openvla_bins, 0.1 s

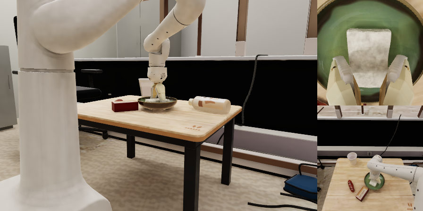R -7 -27 1133, 0 98 18, 48 16 -86, 88. Camera 225, 0 -98 -18

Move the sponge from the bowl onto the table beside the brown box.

128 120 127 128 128 128 153
